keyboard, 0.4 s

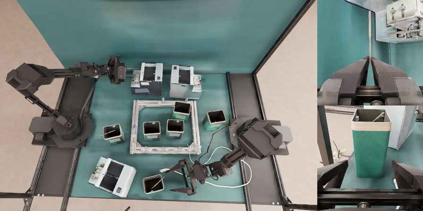R 60 908 71, -97 12 -22, -22 0 97, 69. L -183 859 665, 56 61 56, -5 70 -71, 1. Camera 979, 1 89 45, 100 -1 0

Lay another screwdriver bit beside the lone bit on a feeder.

R> d1 f1 s2 L> x1
